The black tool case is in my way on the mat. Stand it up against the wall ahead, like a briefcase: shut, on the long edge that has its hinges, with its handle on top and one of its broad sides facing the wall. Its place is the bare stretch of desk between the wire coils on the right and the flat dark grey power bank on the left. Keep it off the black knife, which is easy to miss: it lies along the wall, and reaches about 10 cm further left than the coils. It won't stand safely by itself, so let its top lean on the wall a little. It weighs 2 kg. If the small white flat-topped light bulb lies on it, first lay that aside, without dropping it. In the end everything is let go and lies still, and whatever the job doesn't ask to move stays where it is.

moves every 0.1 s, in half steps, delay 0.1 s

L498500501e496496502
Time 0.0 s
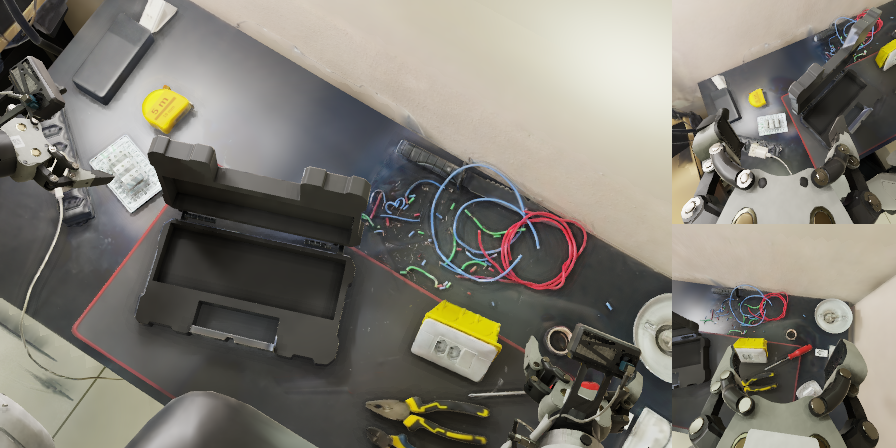C574 R574740278533558574592498460121e559750167 L418736346568559544555499416121e360741255

L490500503500500504500e489486504
L481498508499502510500e475472509
L474496512498504513500e465454515
L470492516497504515500e458440519
L469490519497506520500e454426525
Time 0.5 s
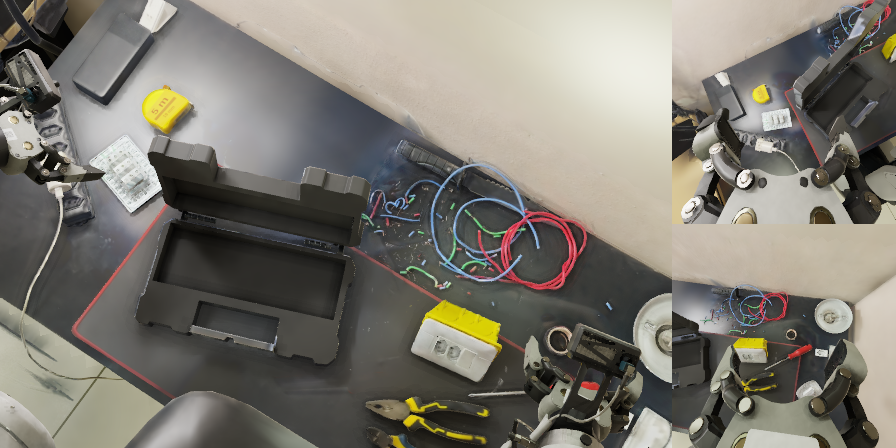C574 R574740278533558574592498460121e559750167 L415736348565564542553502415121e355734258

L474484523496510523500e456414533
L482480526496512523500e464404542
L497474529497514524500e472396549
L516474530496516525500e485390561
L539476529495520523500e502390570
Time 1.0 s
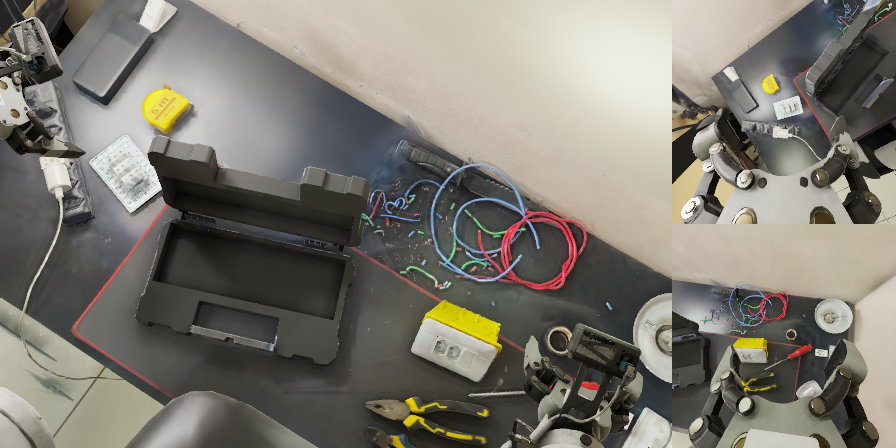C574 R574740278533558574592498460121e559750167 L412730354555576534543509410121e347711268

L558482527493524520500e519394576
L580488522492526518500e537404580
L600498516491526516500e553416585
L618510504489530513500e569430585
L631522490487532509500e582446583
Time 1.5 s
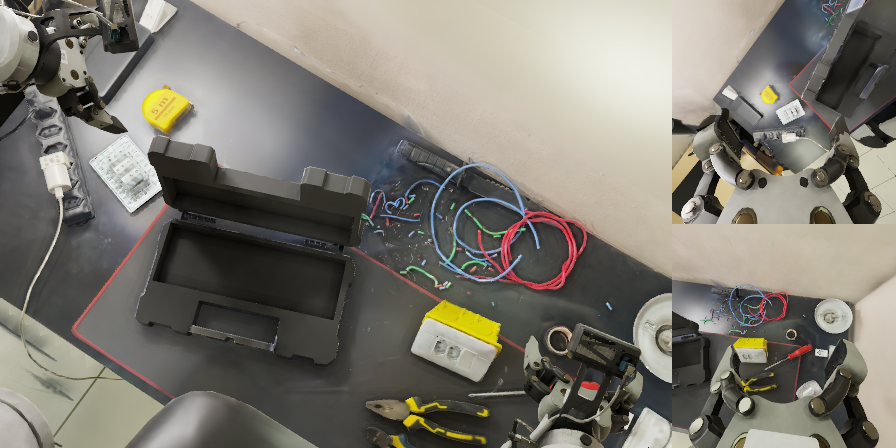C574 R574740278533558574592498460121e559750167 L431726359548586517520508402121e355687288

L636532478485530506500e590462576
L638540465482528505500e594478572
L634546454481528503500e596490564
L628546446482526501500e592500552
L612546443481522499500e584508541
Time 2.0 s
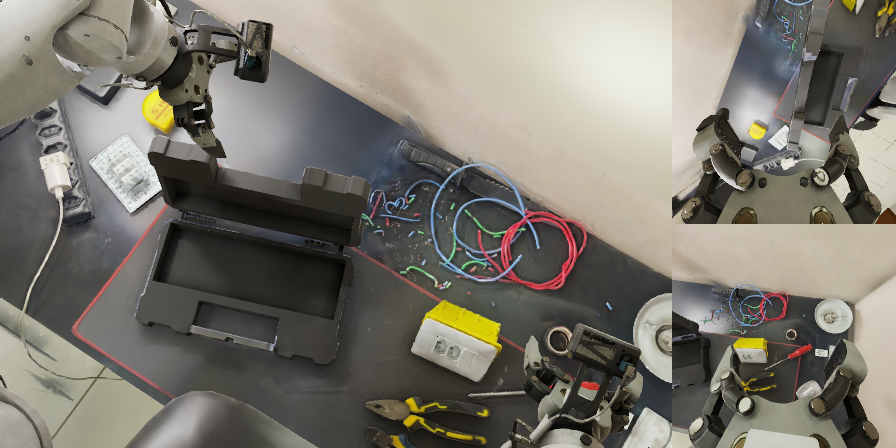C574 R574740278533558574592498460121e559750167 L466734351546588492494494400121e377679306

L597540445483518498500e573514533
L576534452486514499500e560516522
L556524460490512499500e543512515
L531514478495506498500e525508509
L511504492e511504503
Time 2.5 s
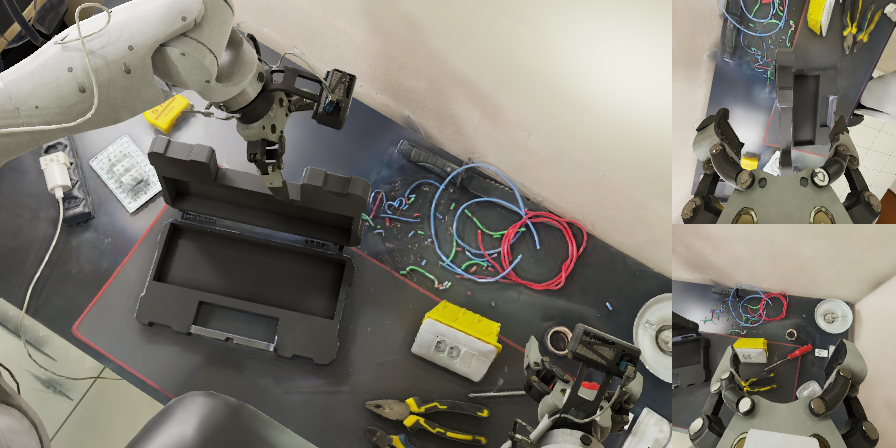C574 R574740278533558574592498460121e559750167 L486743339545586475480483404121e393682313

L502500499
hold
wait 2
L514526492500500500460
L527552483500502500460
L528562476498504501460
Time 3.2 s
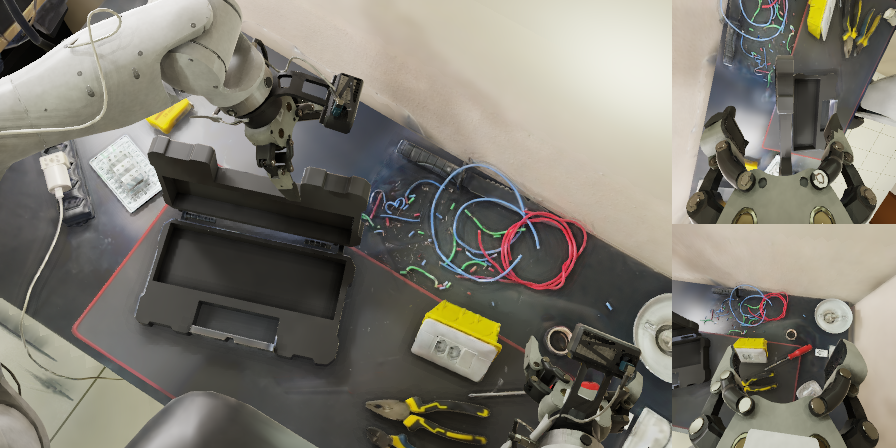C574 R574740278533558574592498460121e559750167 L489746338546585475480483404099e394683313

L527562478498502501466e531494506
L528562480499500503478e537486505
L511538492503500505460
L502510499501500502460
L499498503500500500470
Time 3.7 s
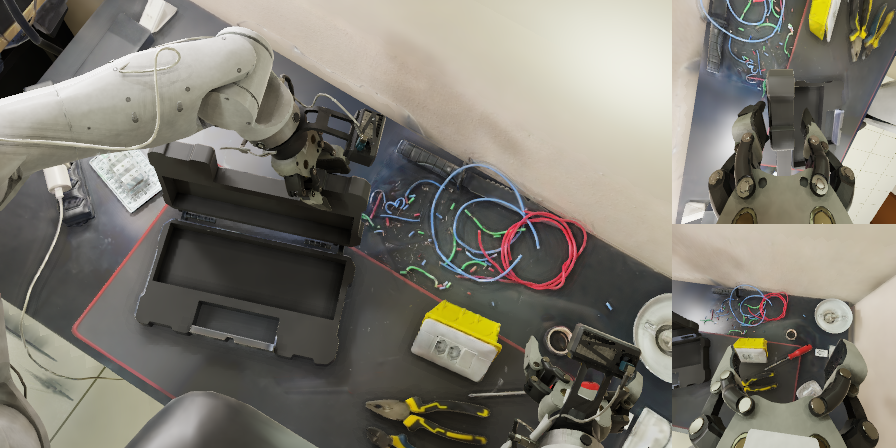C574 R574740278533558574592498460121e559750167 L495758334545585474479482404038e400683315

L499500498500502500484
L499500498500502500484
L499500498500502500484
L495496482512500498490
L493494467525500496490
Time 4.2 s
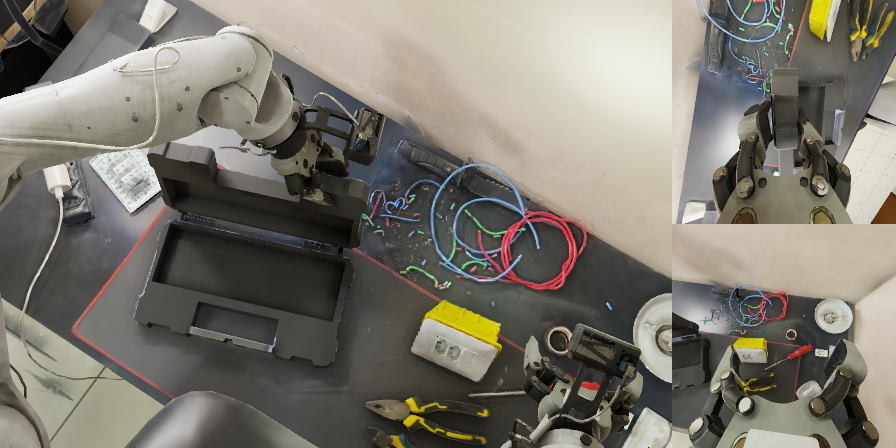C574 R574740278533558574592498460121e559750167 L495758334546586476479484404031e399683314

L490492453528502494490
L489494451530502493490e454472482
L488498449530504493490e461474483
L488502449529504495490
L489506451529502495490
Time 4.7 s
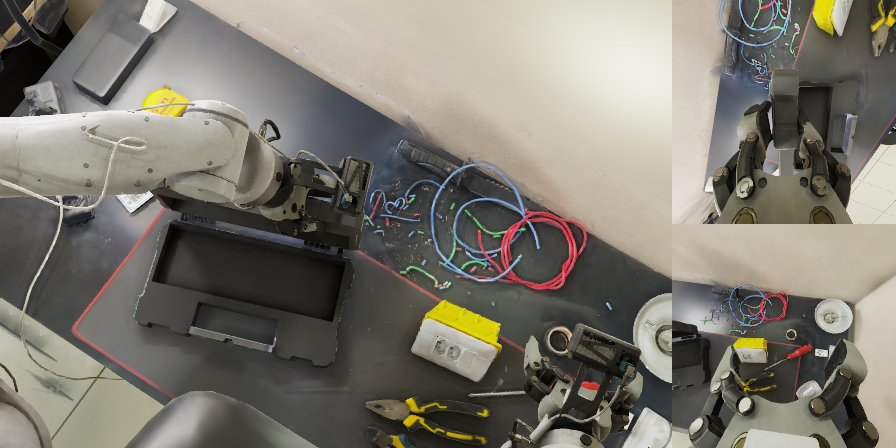C574 R574740278533558574592498460121e559750167 L493757324551586500480512403031e388679311

L489508451528502494490
L487514448526502497514
L487518443523502501500
L484524429512500509522
L483528418502496520513
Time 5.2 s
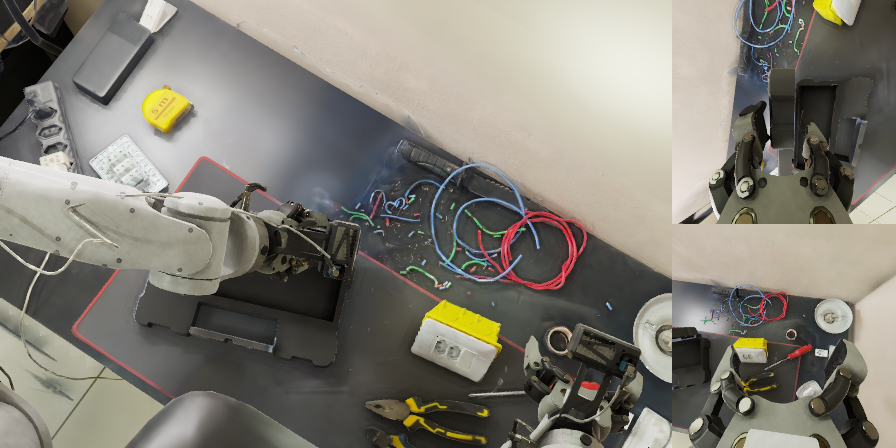C574 R574740278533558574592498460121e559750167 L490759314553582522482536409046e385679310

L488526432499498519507
L490528435497498520505
L486532432496494523500
L490526444498498517500
L492532447494500519500
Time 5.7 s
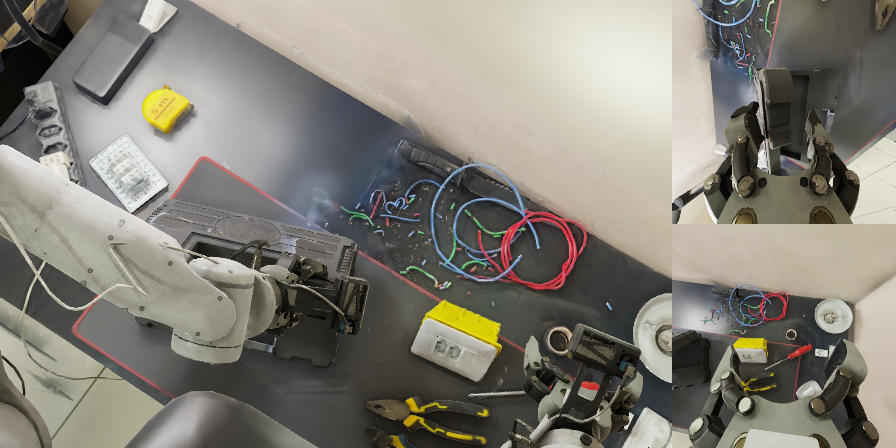C574 R574740278533558574592498460121e559750167 L486766298536590524481533407060e399677313

L490542444492496523500
L493532458493496517500
L493536463491498516500e555500500
L492546461486496521500e563504498
L495534473491498516500
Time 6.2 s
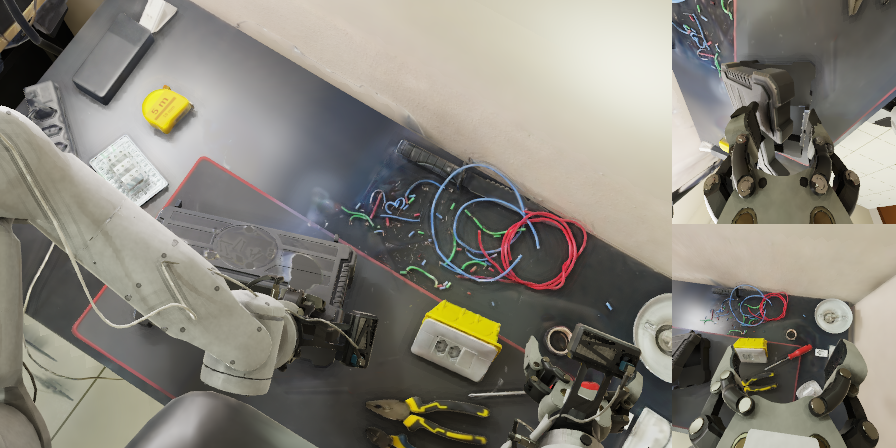C574 R574740278533558574592498460121e559750167 L484774287519596518480522405060e413678314

L497534481491498512500
L494538481486498512500
L494540481486498512500e532506496
L499524489493498508500e528490494
L498518496495500507500
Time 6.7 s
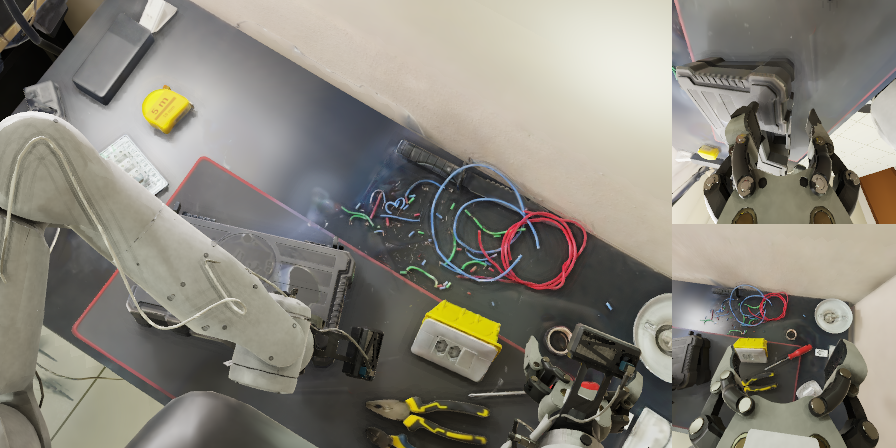C574 R574740278533558574592498460121e559750167 L483783281509599508480510403060e421681314

L501518497493500504500
L498522496493498504500
L498518496493500504500e518490495
L498516496495500503500e521482493
L499510503497500504500
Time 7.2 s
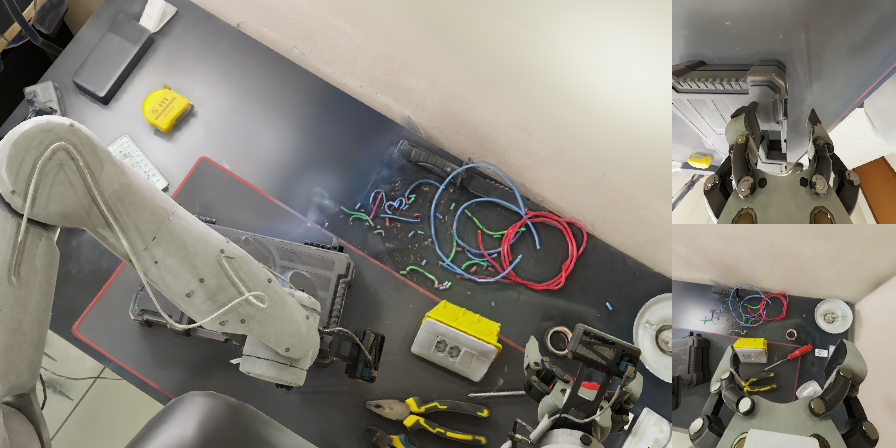C574 R574740278533558574592498460121e559750167 L483787279504600501479502402060e425681314

L498510501
L500512500496498502500
L498514496495500503500e515492494
L499508498e519484492
L500506500
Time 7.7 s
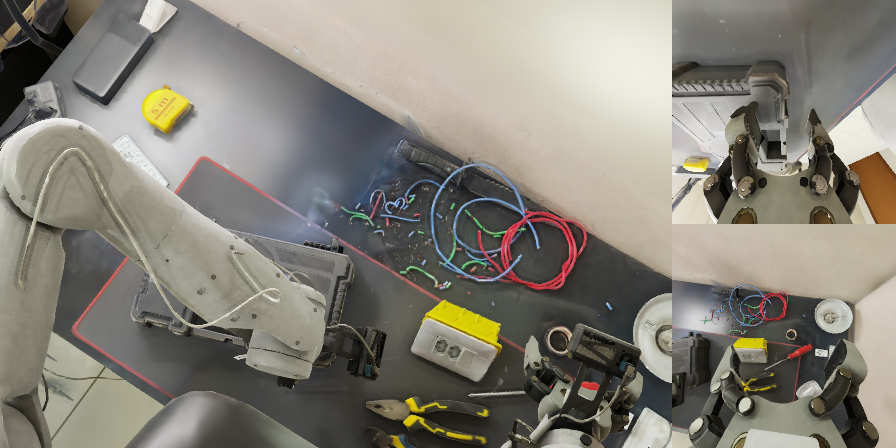C574 R574740278533558574592498460121e559750167 L483789279502600498479499402061e428679313

L500508500
L499508498
L499506498
L499506498
L499508498
L499508498
L499508498
L499508498
L499506498
L499506498
L499508498
L499508498
L480482504500500500482
L462456509500500500482
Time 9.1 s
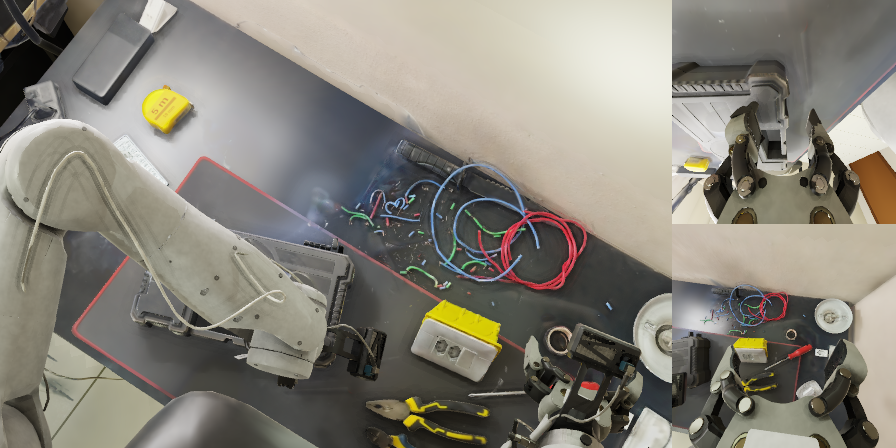C574 R574740278533558574592498460121e559750167 L483789279502600498479498402061e429678312

L442462516500500500484
L436484521502500499493
L441498516
L442498516500502500494
L435498519500502500495
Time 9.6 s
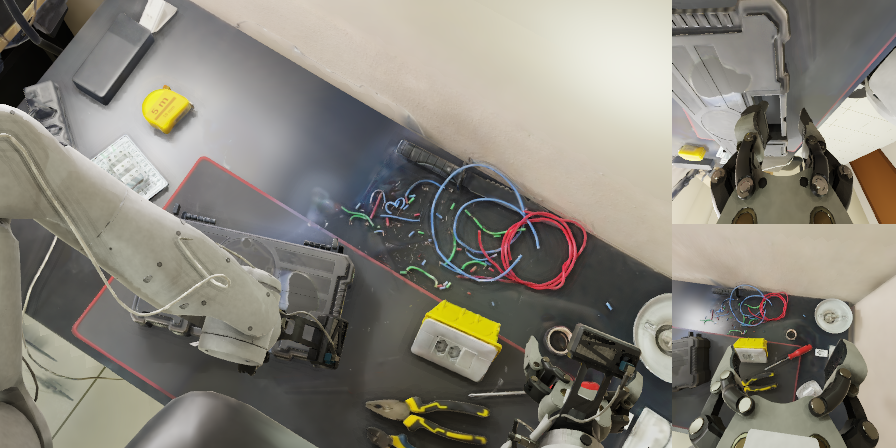C574 R574740278533558574592498460121e559750167 L469783283501600498479499402038e414672313

L441500516
L462528509
L478550505
L481554503
L490546503
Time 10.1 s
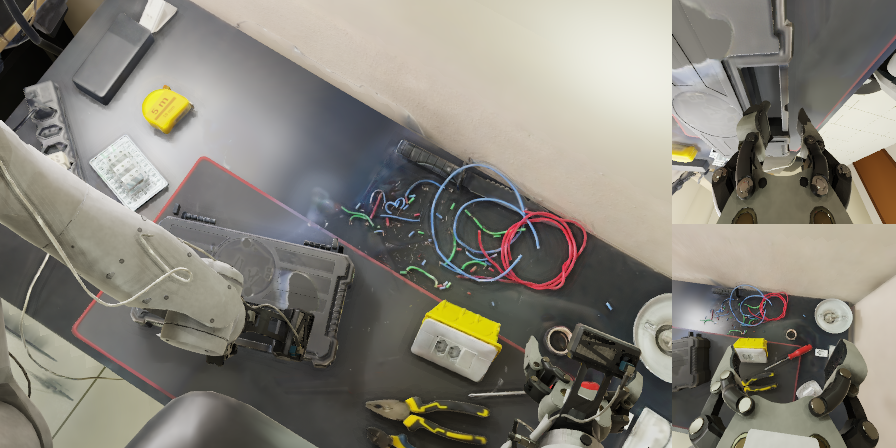C574 R574740278533558574592498460121e559750167 L458789286502600498478499403034e405673313

L496538502
L497530499
L498526501
L500520500
L500516500
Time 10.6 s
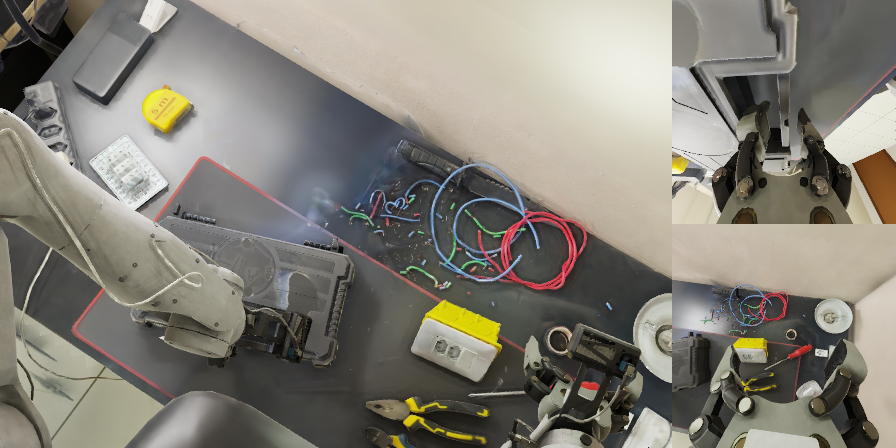C574 R574740278533558574592498460121e559750167 L457797286501600498478498402034e408678314

L500514500
L499514503
L499512503e518496499
L499512503e520494498
L500510504
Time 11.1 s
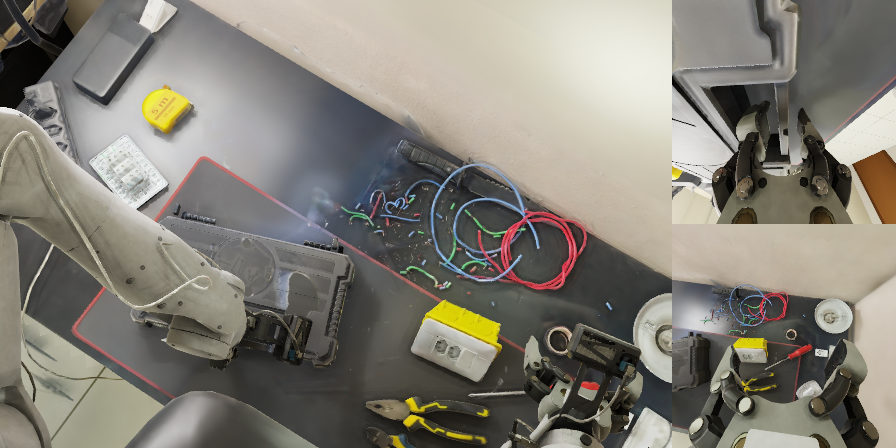C574 R574740278533558574592498460121e559750167 L457800286501600498478498403034e410679315

L500506504502500499466
L500502500500500500466
L500500500500500500480
L501500502500500500489
L500500500500500500489
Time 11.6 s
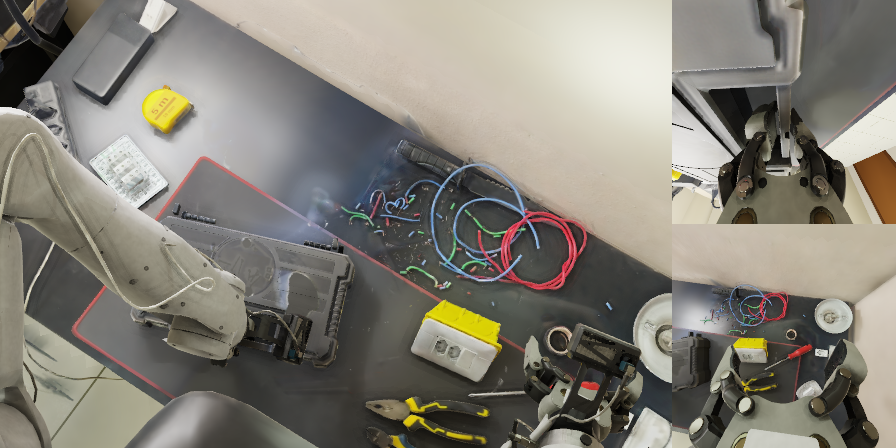C574 R574740278533558574592498460121e559750167 L457801286501600498478498402012e411679315

L500500500500500500488
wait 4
L500476500484500504490
L502454499467498507490
L510440501466492505490
L514440497468488504490
L513444486468484504490
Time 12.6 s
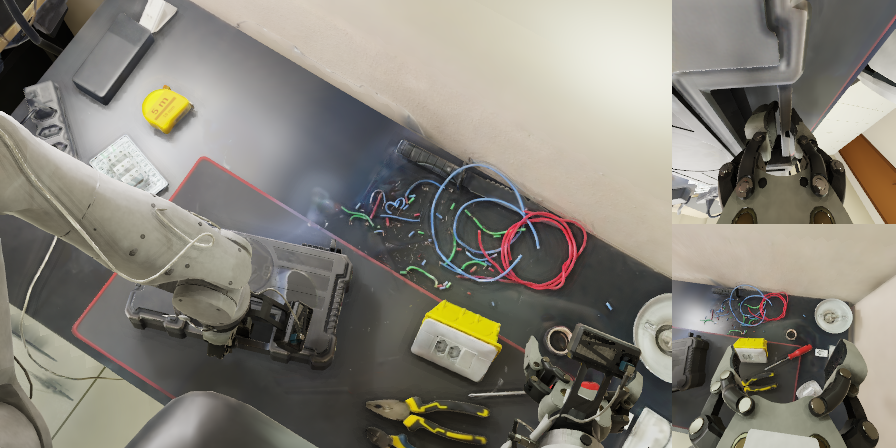C574 R574740278533558574592498460121e559750167 L456793284496597476481475405012e406676314

L513448482468482504490
L515452481468480504490
L517454481469478501490
L519456485470478498490
L518456488468478499490
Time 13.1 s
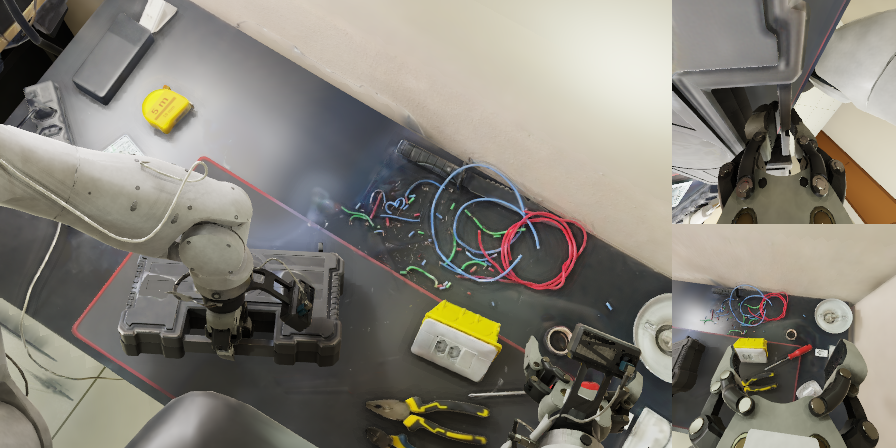C574 R574740278533558574592498460121e559750167 L459780280499585448498448415012e401676313

L518456499467478498490
L517458507469478497490
L518458513468476495490
L518456515468476495490
L518460520471474493490
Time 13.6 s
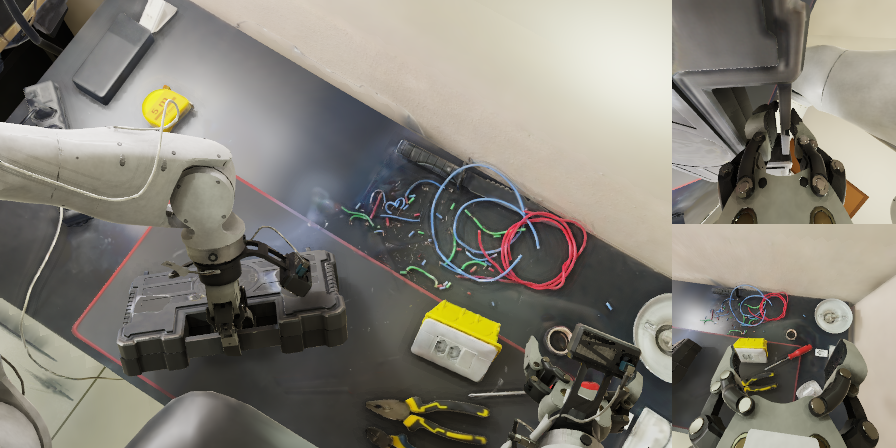C574 R574740278533558574592498460121e559750167 L462770280513566426512425435012e396679313

L519462522472474490490
L517464527472472490490
L519464531475470491490
L518466533478468489490e481502494
L517466536480468488490e480500493
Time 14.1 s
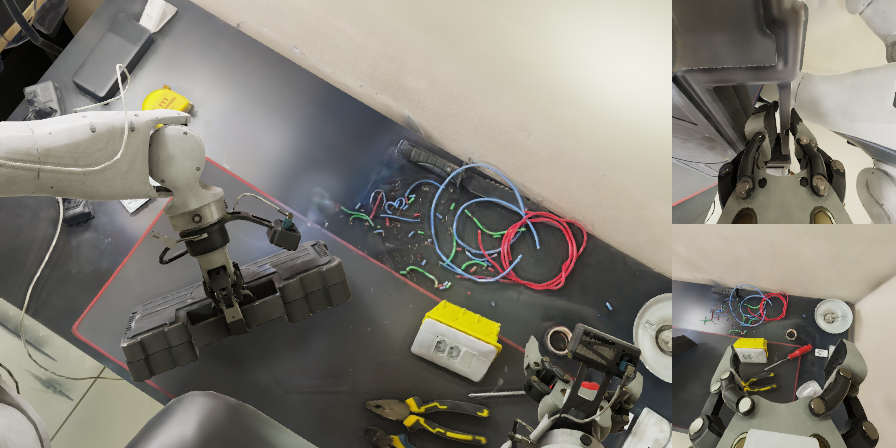C574 R574740278533558574592498460121e559750167 L465762286533547418519412457012e390683312

L517466543482466487490
L519464547483464486490
L519462547486462487490
L522458549488462486490
L524456553490462485490
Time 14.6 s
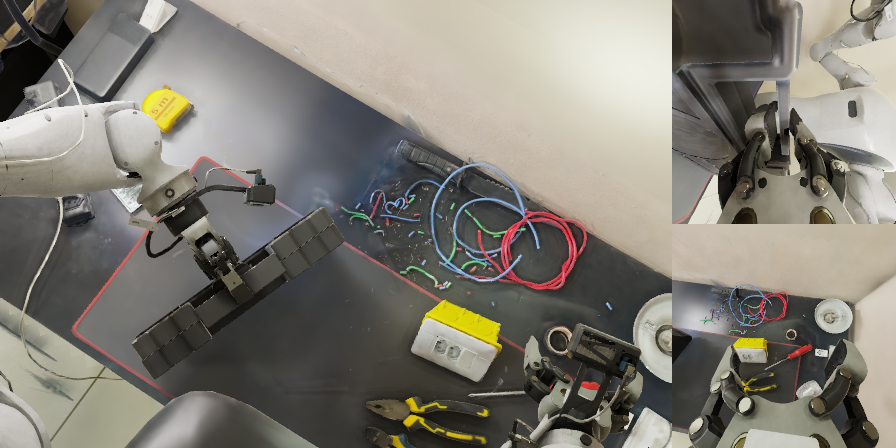C574 R574740278533558574592498460121e559750167 L468756297563530428522405479012e381685309

L525456555491462484490
L523456558494460485490
L522456561495460487490
L522456565498460488490e472490481
L523456567499460489490e474490482
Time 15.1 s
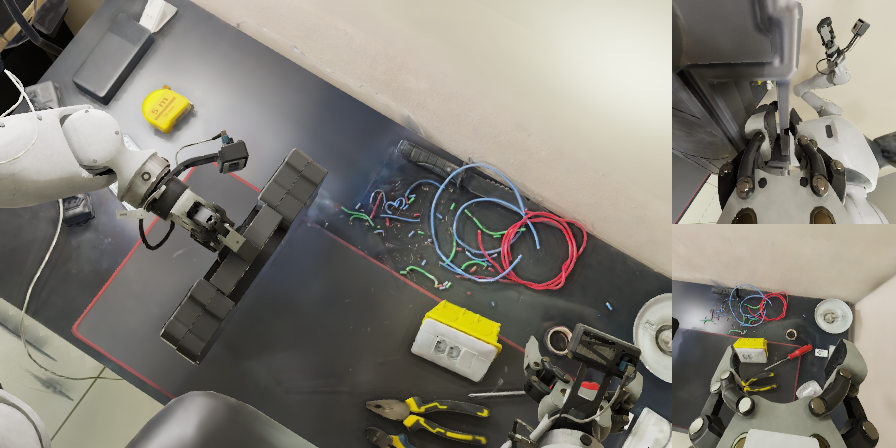C574 R574740278533558574592498460121e559750167 L471751311585522453520402492012e372686304

L522460570500462488490
L521462573500462488490
L519466576501460490490
L517468577504460491490
L515470549504478491490
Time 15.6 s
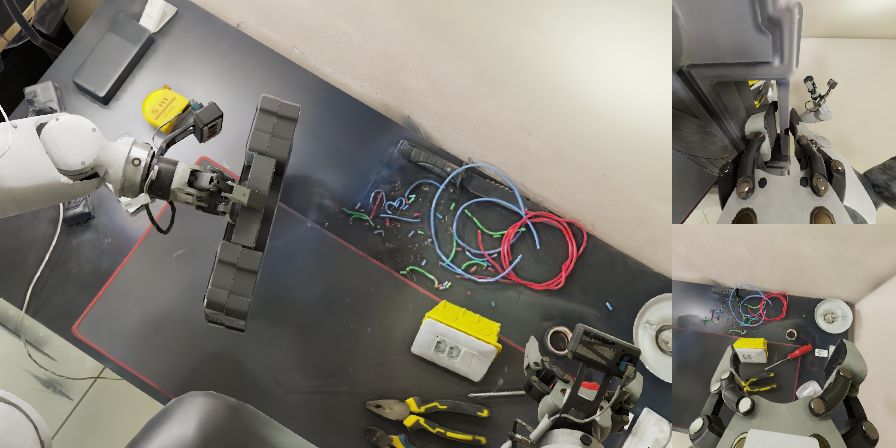C574 R574740278533558574592498460121e559750167 L473749329597520486520402500012e367686300

L514470547502480492490
L518472566502472492490
L515472560504474491490
L513472557505476493490
L518472566504472491490
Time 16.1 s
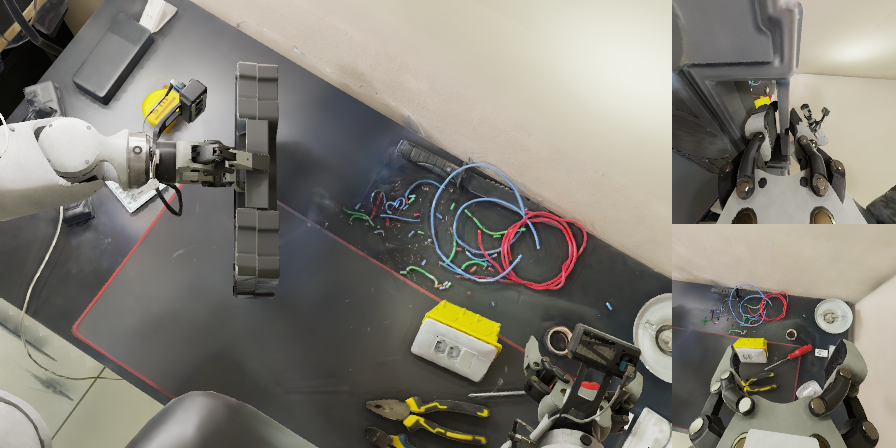C574 R574740278533558574592498460121e559750167 L474750343598520508520402504012e366686300

L516470559504476491490
L516468559505478493490
L519468572505472493490
L517466564506476490490
L516466562507476492490
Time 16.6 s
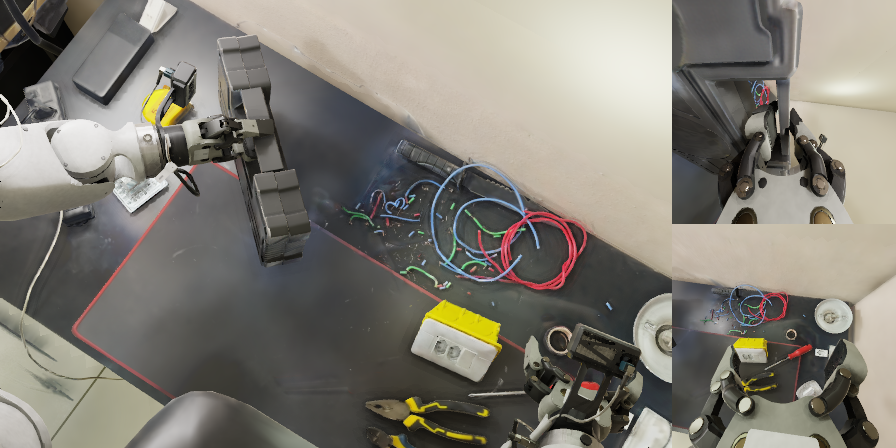C574 R574740278533558574592498460121e559750167 L474752356593521530519402508012e369686302

L520468569507470492490
L519464560507476492490
L518462558507478492490
L519464572507470492490
L516460558509478491490e537484518
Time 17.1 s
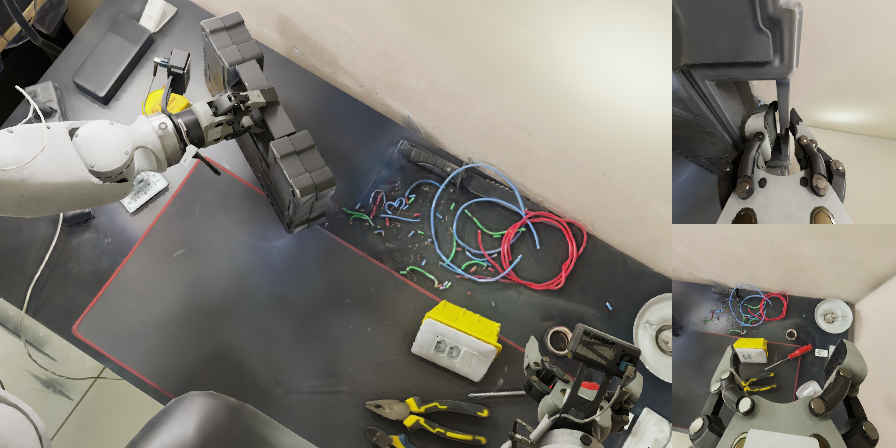C574 R574740278533558574592498460121e559750167 L475754372582522553518402513012e375686306

L518460554509478491490e543484520
L521466564508468493490
L519466581508462493490
L522466577507466492490
L524464553507480492490
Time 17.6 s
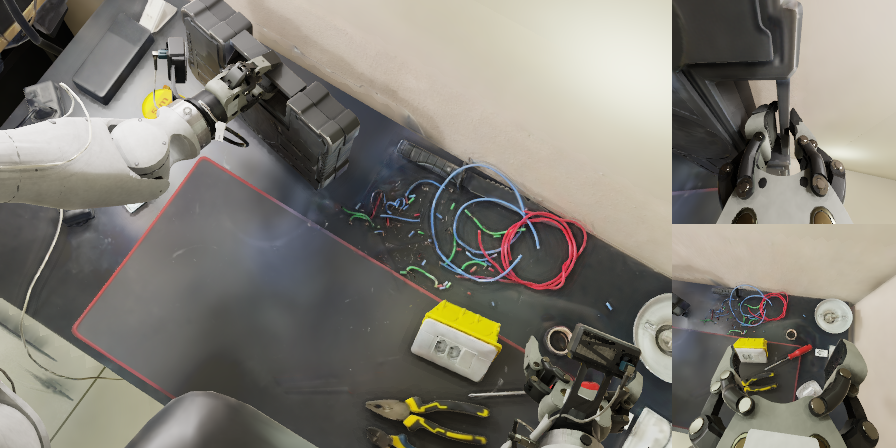C574 R574740278533558574592498460121e559750167 L475755387563522575514402517012e387685311

L527468540507490492490
L525472541507490492490e545496512
L521472543510490492490e547494511
L520466537511494494490
L518464533508494493490
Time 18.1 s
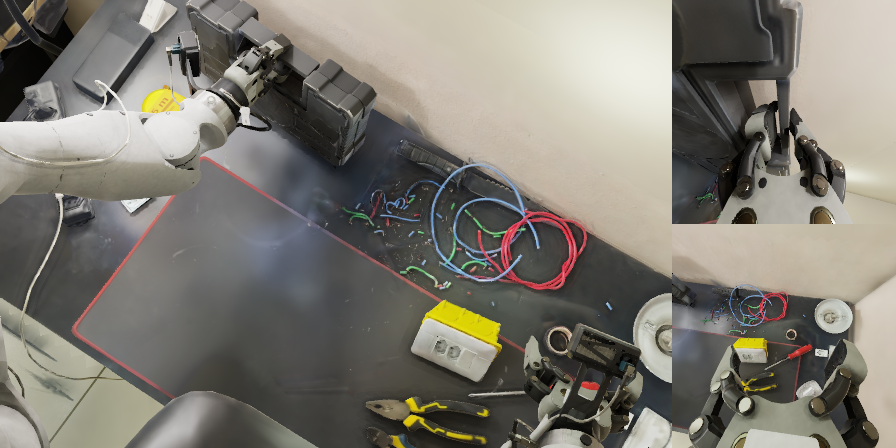C574 R574740278533558574592498460121e559750167 L478758395555522581512402518012e397687314

L515466531507494492490
L515464528508496493490
L515466524508496493490e524490503
L514466522508496493490e524488503
L513468520506498494490
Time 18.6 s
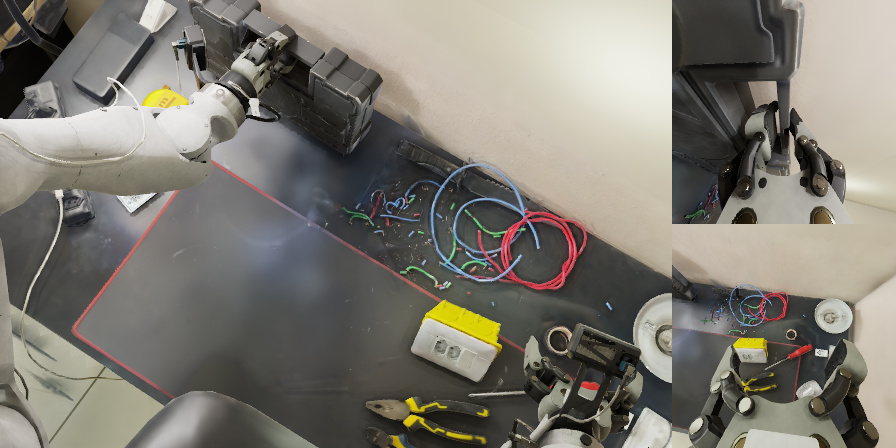C574 R574740278533558574592498460121e559750167 L479759399552521583511402518012e402688315

L510468522506498494490
L511470519506498494490
L509468516506498494490
L508468514506498494490
L507468512506498494490
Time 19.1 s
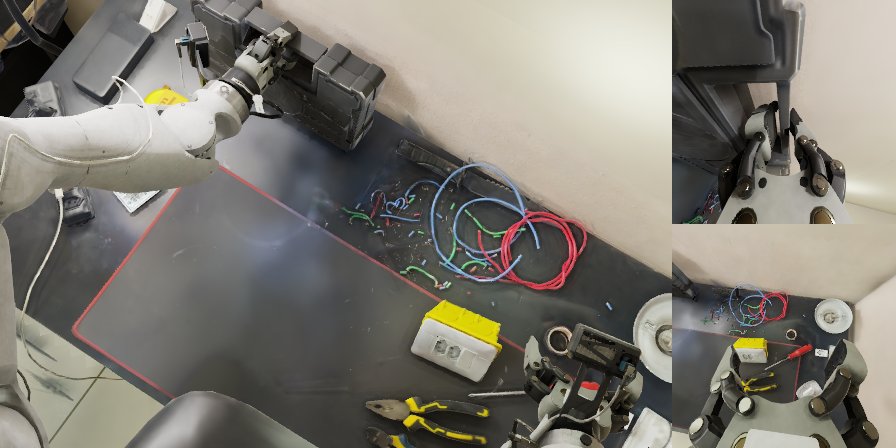C574 R574740278533558574592498460121e559750167 L480759400551521583511402517012e404688315

L507468512506498494490
L507468512506498494490
L508470511506500494490
L508474510504500495490
L506480506
L502490504
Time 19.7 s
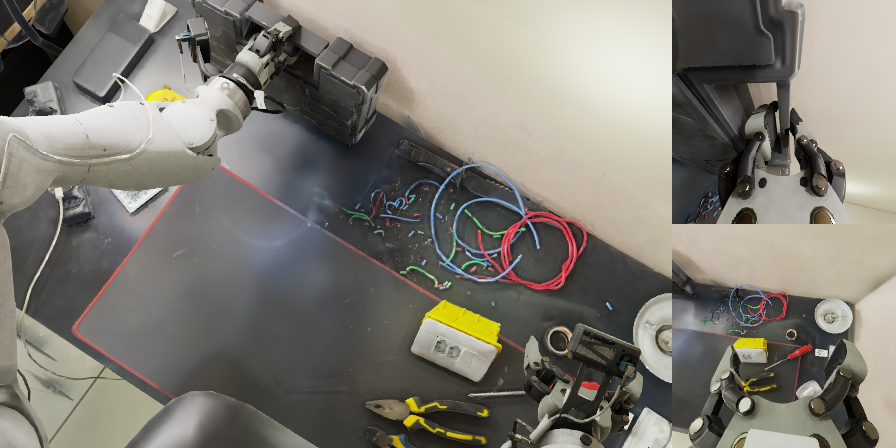C574 R574740278533558574592498460121e559750167 L481756401551518584509402516012e404688315

hold
hold
hold
L500506500496500502490
L500512500495502503490
L500512500495502503490
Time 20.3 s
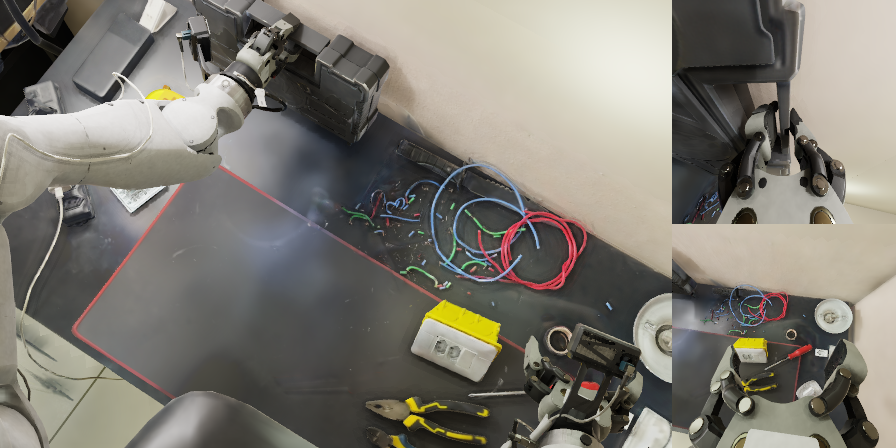C574 R574740278533558574592498460121e559750167 L481756401551519584510402516012e404688315

L498508501
L496510502e514494501
L498512501e519494501
L499510498
L500504500
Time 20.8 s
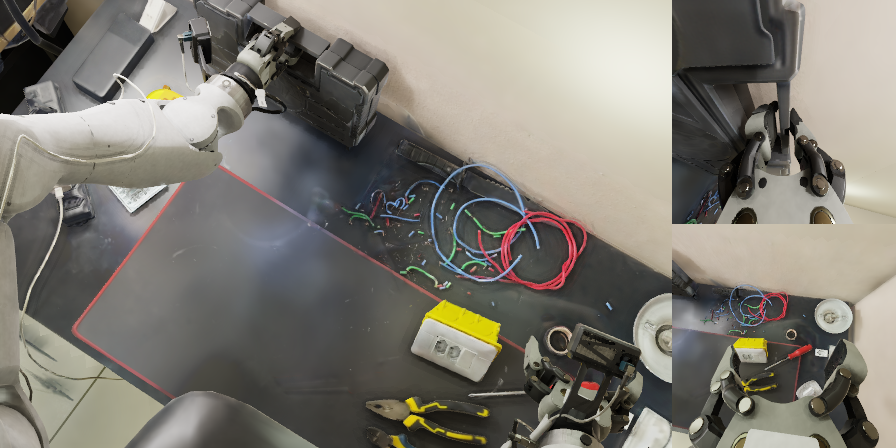C574 R574740278533558574592498460121e559750167 L481758401551521583510402519012e406687315

L498504501
L498510501
L497514499
L497512499498500501523
L497508499498500501523e509496500
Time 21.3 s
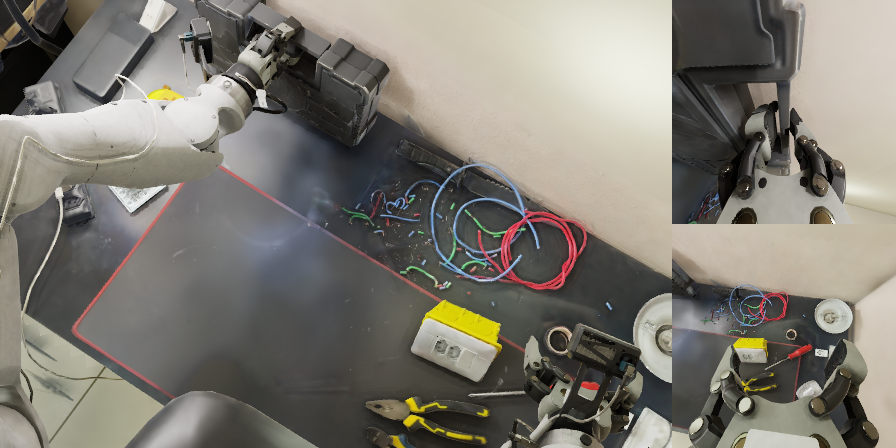C574 R574740278533558574592498460121e559750167 L481758402551520583510402518015e407687316

L496510497498500501516e509496500
L493520495
L492522493496500505500
L492522493
L494520494
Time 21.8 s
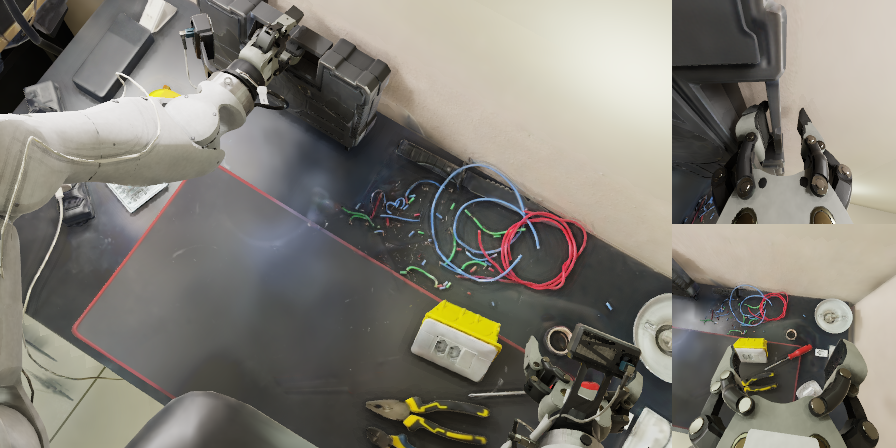C574 R574740278533558574592498460121e559750167 L482756403552518584509402516035e408687316

L494520494
L496518493
L499514494
L500510496
L501504497
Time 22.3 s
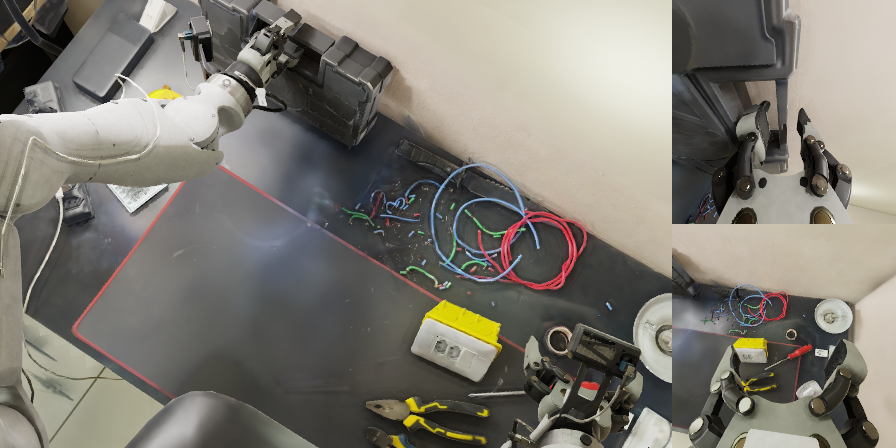C574 R574740278533558574592498460121e559750167 L481758402551520583510402517034e408687316

hold
hold
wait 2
L489500483
L477500467
L465496453
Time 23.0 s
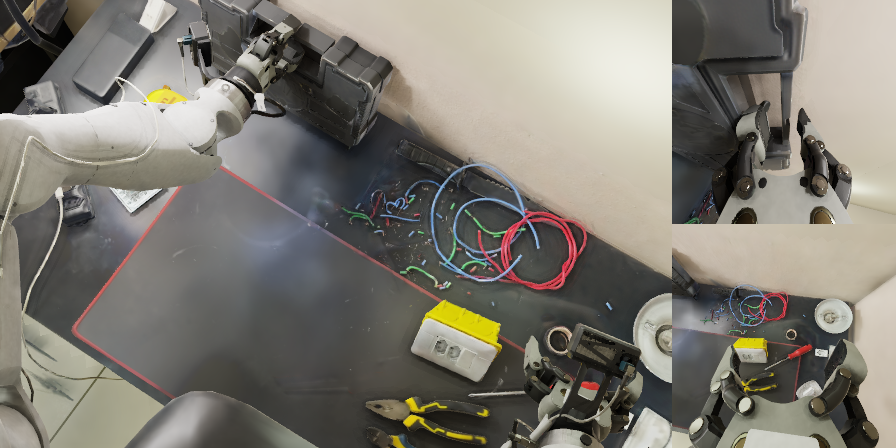C574 R574740278533558574592498460121e559750167 L480759399552521583510402518034e407686315

L460490444
L472492456
L473480460500500500516
L473468458502500499516e444478485
L472466461502500499510e436484483
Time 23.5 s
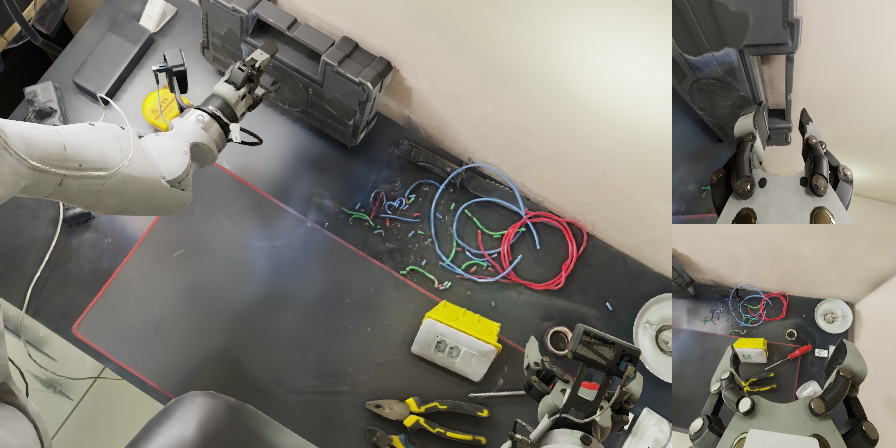C574 R574740278533558574592498460121e559750167 L472756387552521583511402518044e399679313

L480476477
L487452480499500498520
L484426475500500500520
L490440485503498496513e448480476
L496476497e474502489
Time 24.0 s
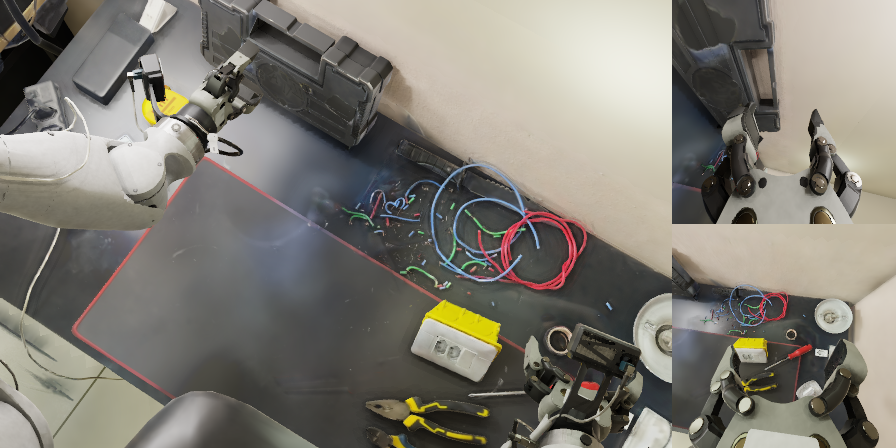C574 R574740278533558574592498460121e559750167 L467746380551521583511402518068e387673309

hold
hold
hold
hold
hold
